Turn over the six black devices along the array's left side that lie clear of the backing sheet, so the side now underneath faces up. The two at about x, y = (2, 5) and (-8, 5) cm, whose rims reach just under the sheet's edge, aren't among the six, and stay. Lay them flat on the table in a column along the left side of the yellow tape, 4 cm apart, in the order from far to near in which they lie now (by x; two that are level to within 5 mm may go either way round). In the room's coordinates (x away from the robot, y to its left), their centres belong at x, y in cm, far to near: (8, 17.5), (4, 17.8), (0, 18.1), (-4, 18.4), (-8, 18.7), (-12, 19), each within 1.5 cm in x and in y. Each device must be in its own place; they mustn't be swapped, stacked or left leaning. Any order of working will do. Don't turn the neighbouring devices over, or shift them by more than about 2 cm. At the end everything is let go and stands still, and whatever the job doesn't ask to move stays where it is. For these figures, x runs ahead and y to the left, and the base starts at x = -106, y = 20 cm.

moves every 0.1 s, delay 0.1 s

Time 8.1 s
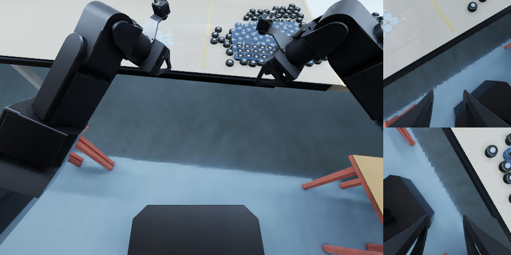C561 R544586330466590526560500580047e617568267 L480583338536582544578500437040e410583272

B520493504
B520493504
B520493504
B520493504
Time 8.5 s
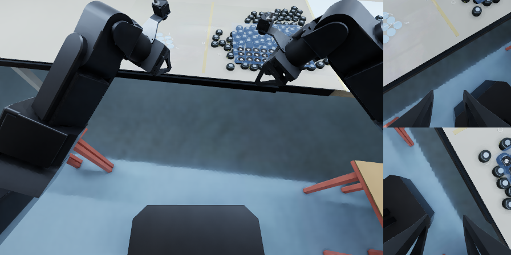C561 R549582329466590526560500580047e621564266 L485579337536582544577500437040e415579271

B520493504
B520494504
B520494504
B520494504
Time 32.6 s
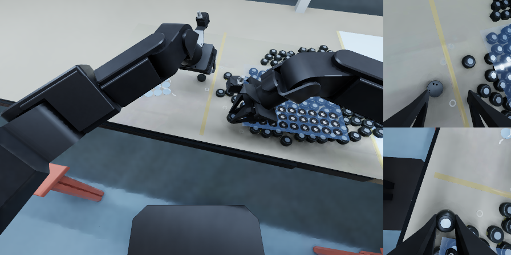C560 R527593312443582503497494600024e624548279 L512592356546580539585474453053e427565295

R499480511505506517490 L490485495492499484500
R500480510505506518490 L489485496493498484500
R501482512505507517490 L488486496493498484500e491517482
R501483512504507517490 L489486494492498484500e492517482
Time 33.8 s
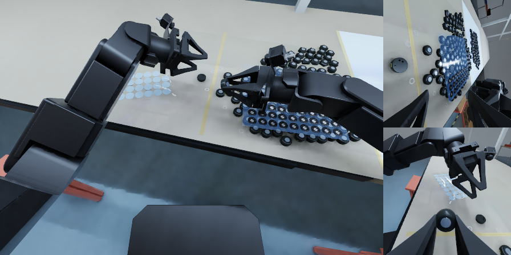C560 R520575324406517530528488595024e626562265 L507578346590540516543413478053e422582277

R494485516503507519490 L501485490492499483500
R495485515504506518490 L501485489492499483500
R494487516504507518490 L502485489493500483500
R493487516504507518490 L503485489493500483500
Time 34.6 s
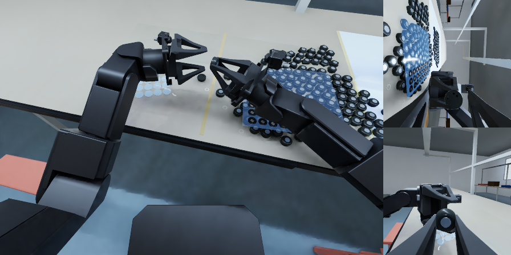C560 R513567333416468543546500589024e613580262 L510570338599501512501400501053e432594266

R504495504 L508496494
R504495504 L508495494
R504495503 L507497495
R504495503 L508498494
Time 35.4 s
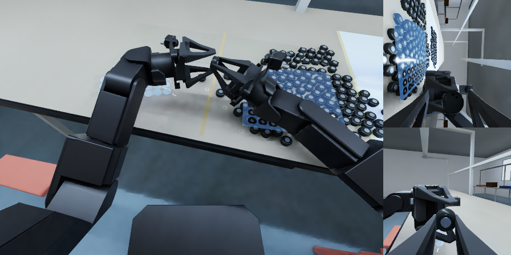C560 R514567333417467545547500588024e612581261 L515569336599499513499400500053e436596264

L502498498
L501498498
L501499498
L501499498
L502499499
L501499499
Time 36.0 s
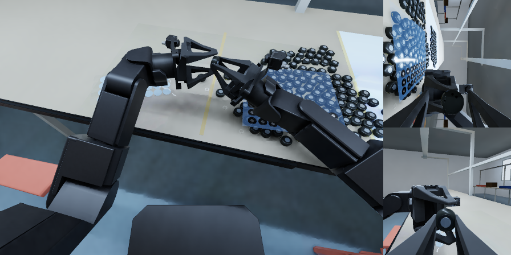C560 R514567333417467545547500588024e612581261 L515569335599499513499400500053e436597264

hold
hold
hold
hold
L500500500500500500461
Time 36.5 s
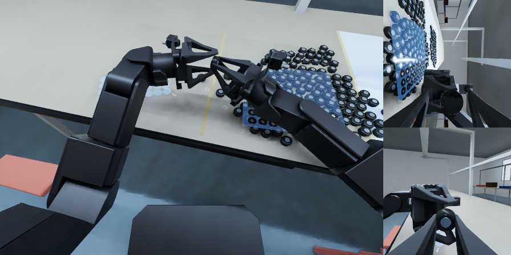C560 R514567333417467545547500588024e612581261 L516568335599499512499400500053e436597264

L500500500500500500461
L500500500500500500474
L500501500499500500491
L500501500499500500491
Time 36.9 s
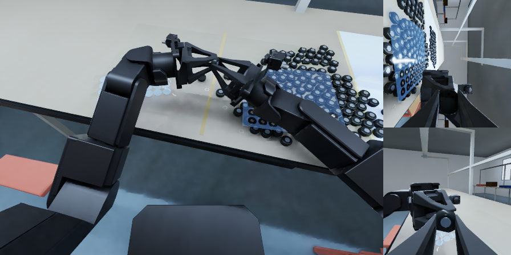C560 R514567334417468545547500588024e612581261 L516568335599499513499400499024e436597264

L500501500499500500491
R500500500500500500517
R500500500500500500517
R500500500500500500514
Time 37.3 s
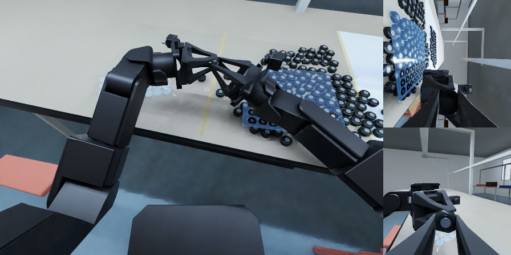C560 R514567333417467545547500588032e612581261 L516568335599499513499400500024e436597264

hold
hold
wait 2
R509500496 L491500505
R518500491 L483500510
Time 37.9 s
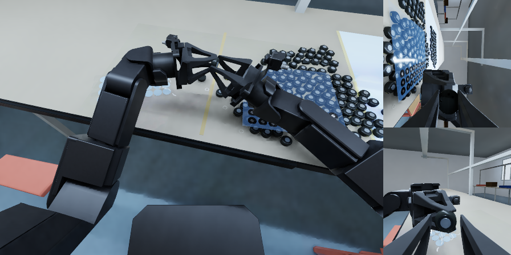C560 R514567334417467545547500588039e613581261 L516568335599499512499400500024e436596264

R518505493498499493500 L479505509504499507490
R514513495495498486500 L478510507507498514490
R507511500494497483500 L479510502510499519490
R503509501494496482500 L485507496512500520490
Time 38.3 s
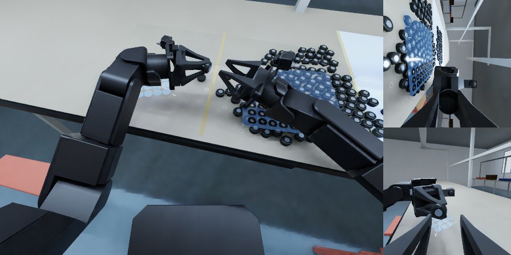C560 R520571333414480546547500588039e618577259 L511572336599508513509400497024e432595264

R500508502494495481500 L489505492513500519490
R500512501493496481500 L489506491513500519490
R501512502494496481500 L489506492513501520490
R500512501494496481500 L490505492513501520490
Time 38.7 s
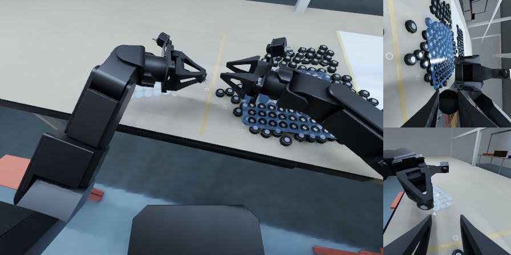C560 R521575336410508543543496590039e622569264 L508578332594532515534407483024e423591265

R500513503493496481500 L490505493513500519490
R501514503493496482500 L491506491512501519490
R502515505493496481500 L491507491512501519490
R504517506492497481500 L490505492513501519490e486485509
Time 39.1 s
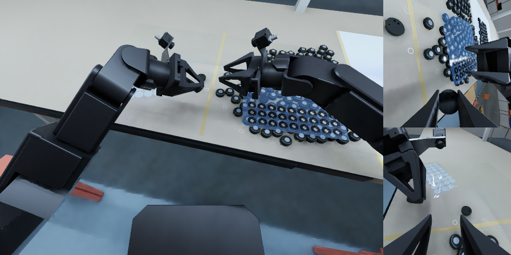C560 R521579336414536536536494593039e622563271 L507583329582553520557423471024e417586268

R503517508493498481500e492491519 L491506491512501519490
R501517507493498481500e489492520 L492506491511501518490
R496516505492497483500 L492506492512501519490
R495515505492496482500 L491507493512501519490
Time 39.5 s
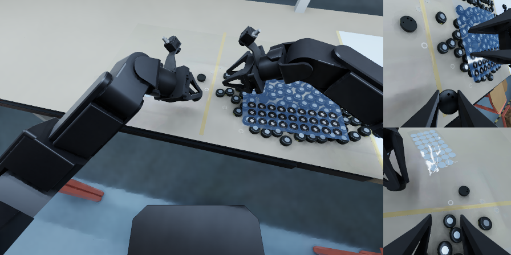C560 R524586339427562529533494594039e620558278 L505587325566569529574445462024e415582272

R497516506492497482500 L492508491511502519490
R497517506492497482500 L491509492511501519490
R496518505492496482500 L491509493511501519490
R497517505493497483500 L493509494510502518490
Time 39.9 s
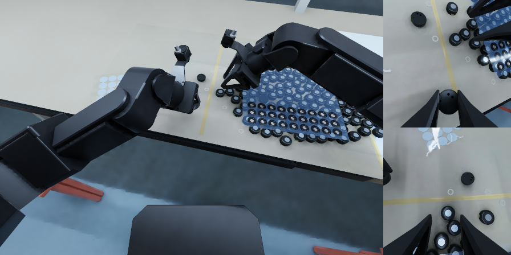C560 R524591341446582519528496596039e614553287 L503592322547579540585472456024e414577277

R497512504495498489500 L494505497507501512490
R497511501495498491500 L495504500506501509490
R500511501495499489500 L495503502507500510490e502482517
R497510501496498490500 L495504501506500511490e504478521
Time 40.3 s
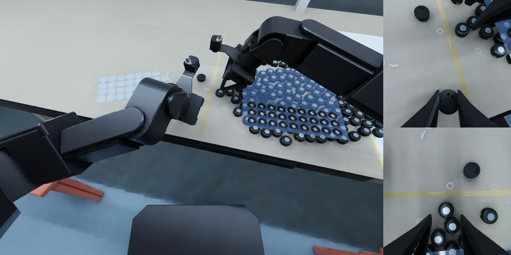C560 R524595342460591512525498597039e609551293 L502596319534582547588490454024e416573282

R495507500497498494500 L495500504505501508490
R497509500498499497500 L497502504502500503490
R499510499e498492505 L497504504
R499511499e499491505 L497505503e497493504
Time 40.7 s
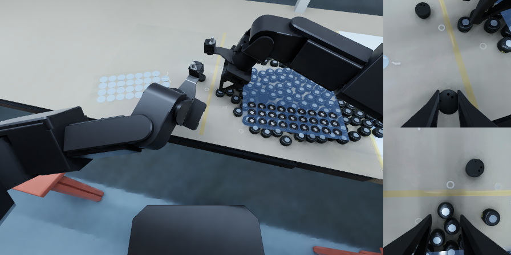C560 R523597342466594509523499597039e605549296 L502597319528582550588499452024e417569287

R502507499 L496503504e497491505
R502505500 L495501504
R502504500 L494495509
R503504500 L494495509
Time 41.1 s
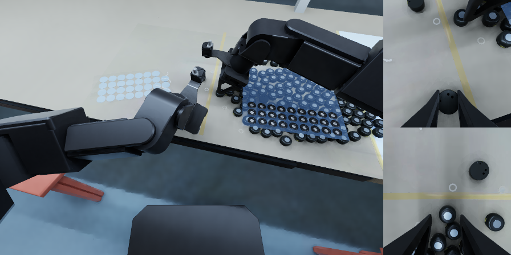C560 R522598342466594509522499598039e605548297 L503600317528583548587498451024e418569287

R503504500 L494495509
R502504500 L496497506
R501503500 L496499504
L496500502
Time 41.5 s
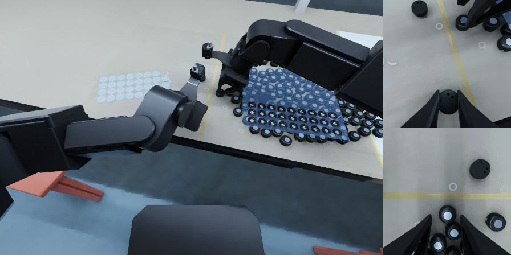C560 R523599342467594508522499598039e605547297 L503599319528582549588499452024e418568288

L496500502
L497500501
hold
hold
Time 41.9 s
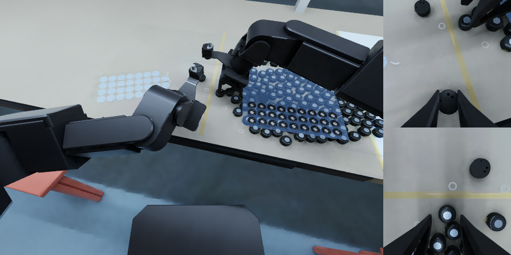C560 R523599342467594508522499598039e605547297 L502599319527582550588500452024e417568288

hold
R500505500 L500503503
R500508500 L500505504
R501510499 L498507504
R501510498 L498509500
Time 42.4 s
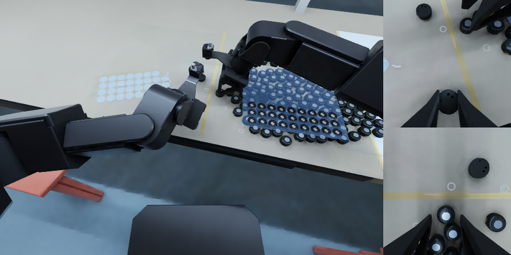C560 R523600343467594509523499597039e605547297 L502599321528582551588500452024e417568288

R501511498 L499511499
R501512497 L500511497
R501512496 L500512495
R500511496 L500512494e499502498
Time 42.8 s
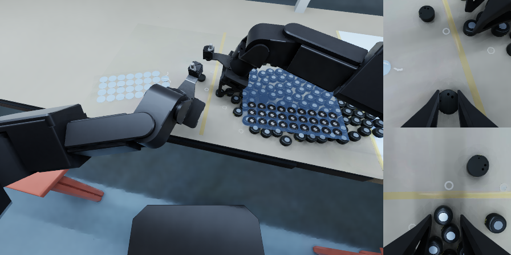C560 R524602343467594509523498597039e605548297 L501600322527581552588501453024e417568287

R500510497 L500511495
R499508497 L499508496
R499506496 L500507496
R498505496 L500506496
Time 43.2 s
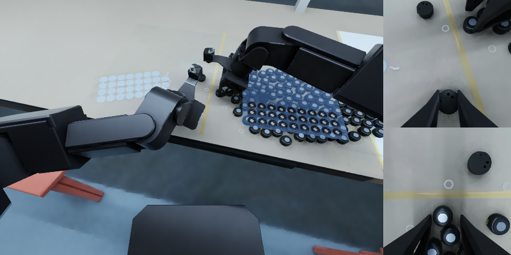C560 R524603343467594509523498597039e605548296 L501601322528581552588500453024e416568287

R498505496 L500506495
R498505496 L500504497
R498504497 L500504497
R498502498 L500503498
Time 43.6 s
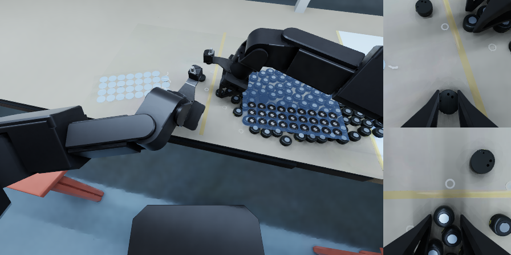C560 R524604343467594509523499597039e605549296 L501602322528582551588500453024e416568287

R497500499 L500503498
R498500499 L500502498
R498500499 L500502499
hold
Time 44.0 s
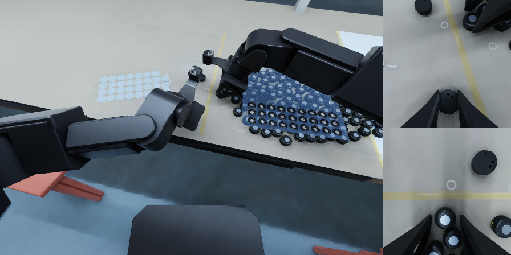C560 R524604342467594509523499597039e604549296 L501602321527582551588500453024e416568287

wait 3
R500502500
R500504500
R500504500
R500503500
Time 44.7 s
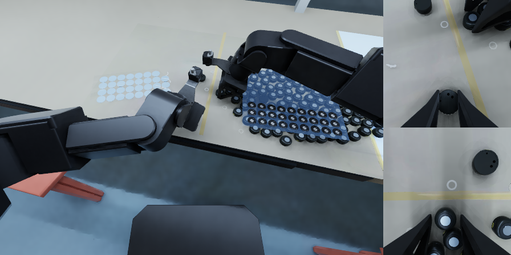C560 R524605342467594509523499597039e604549296 L501603321527582550588500453024e417568287

hold
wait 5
R500502500500501500474 L500500500500500500517
R500502500500501500474 L500500500500500500517
R501502500500501500484 L500500500500500500513
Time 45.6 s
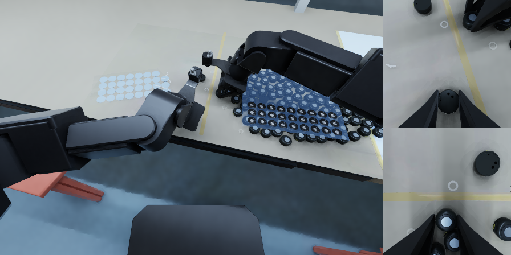C560 R523605342467594509522499597027e604550296 L501603321527582550588500453032e416568287

R502502500499500500491
R502502500499500500491
R502502501500501500491
R502502501
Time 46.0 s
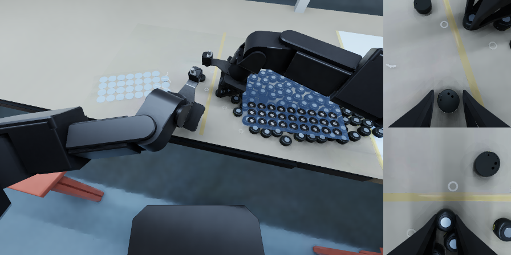C560 R523605342466594509522499598024e604550296 L501603321527582550588500453039e416568287

R500489501 L500487500
R498477502 L500475500
R496471502503501507490 L503470504499501493515
R494469503508501514490 L506468507497502485515
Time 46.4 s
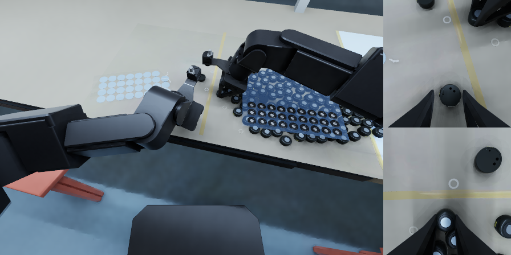C560 R523604342467594507524501597024e605550296 L501600320527584547588498453042e416568287

R498471499509502518490 L500474510494499482509
R507477496508504518490 L498481509492498482500
R508481494508504518490 L500482509492499482500
R503478493509502519490 L501482512493498482500
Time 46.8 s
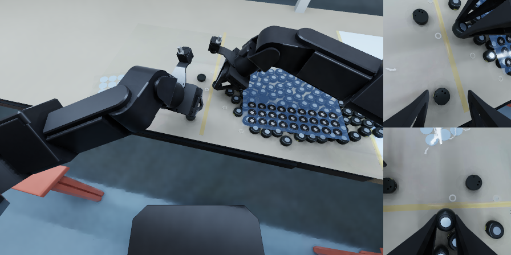C560 R520595342445582517527497596024e610551291 L503592322548580537584471453053e411569282

R502476494509502519490 L498484515492497482500
R504476494508503519490 L498486514491497482500
R505477494508504518490 L497486516491497483500
R505478494509504518490 L500486515491498483500
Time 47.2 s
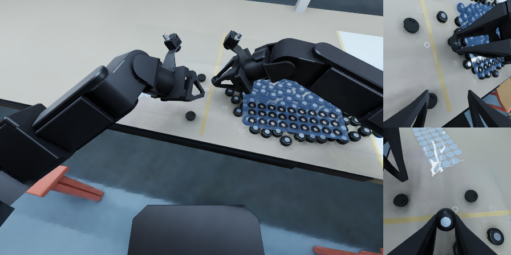C560 R518588340425561527531496595024e617556282 L504585325567569527573445459053e409574275

R503477493509503519490 L502486515491498482500
R504478493508503518490 L505485514491498481500
R504478494508503518490 L509485513491499481500
R504477494509503518490 L509485512490499481500
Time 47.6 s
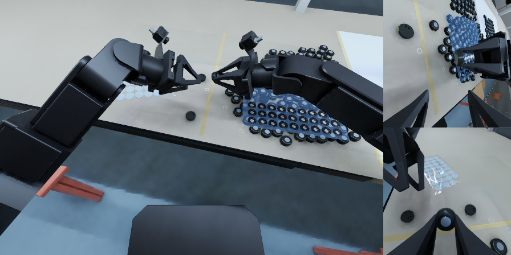C560 R517582337413535535536496593024e620562274 L503580329582554520557424469053e409579271

R503478494509504518490e503517478 L508486513490499481500
R503478493508504518490e500519479 L508486512490499481500
R500477494508503519490 L509486512490499481500
R496475494509502519490 L510485511490500481500
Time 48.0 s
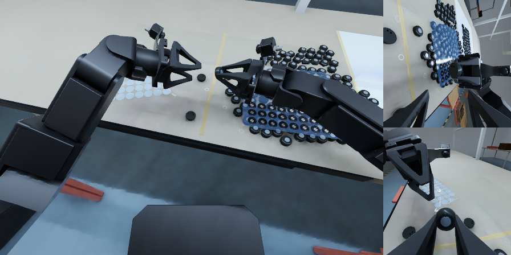C560 R518576335410508542542497591024e620569267 L504574334593533515536409481053e415584269

R492475495509502519490 L511486510490500481500e530519496
R492477495508503519490 L512486510490499481500e532519496
R494483498507503518490 L515488505490500480500
R496488501507503517490 L515491502491500483500
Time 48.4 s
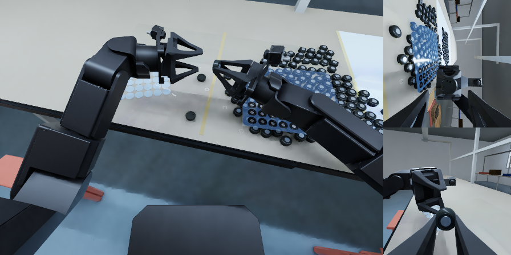C560 R515569333413480544545499589024e616576263 L507569337599510512511401494053e423590267

R500493504504502510490 L515496498494500490500
R503499506501502503490 L516497495499500496500
R506496505 L515496494
R505495504 L515496494
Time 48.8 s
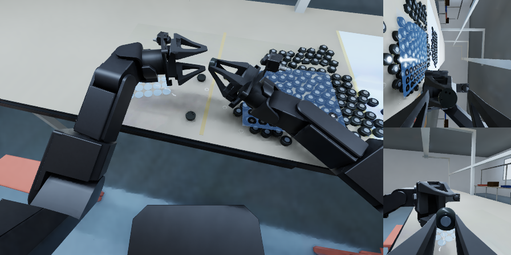C560 R513568333416467544546501589024e612580262 L510568337599500513500400500053e429593265

R505495504 L514495493
R505495504 L515495492
R504496503 L515495492
R503497502 L516495492
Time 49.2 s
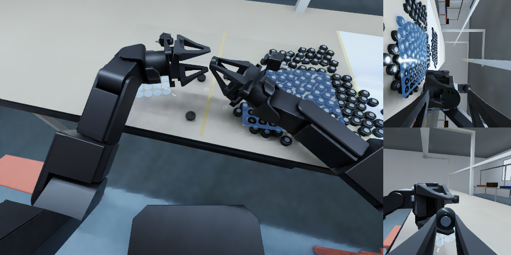C560 R513567333417467544547500588024e612580262 L512568337599500514500400501053e430594265

R502498501 L514494493
L511494494
L509495495
L509496495
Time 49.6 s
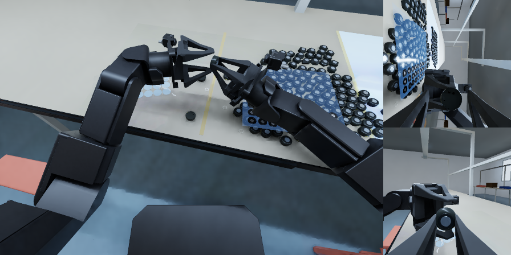C560 R514567333417467544547500588024e612580262 L513568336599500513500400501053e431594265

L509495496
L509495496
L506495496
L502498499
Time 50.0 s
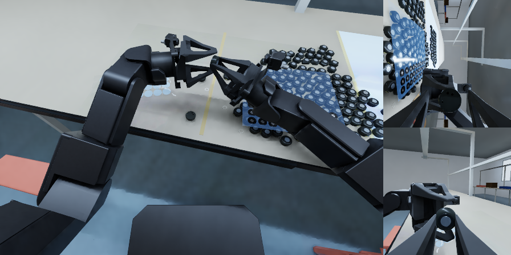C560 R514567334417467544547500588024e612580262 L515567335599499512499400500053e432595265

hold
hold
hold
L501500500499500499461
L501500500499500500461
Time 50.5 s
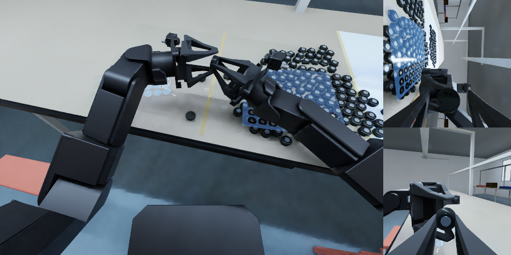C560 R514567334417467544547500588024e612580262 L516567334599499512499400500047e433595265

L500500500500500500474
L499500500500500500491
L499500500500500500491
L499500500500500500491
R500501500500500500518
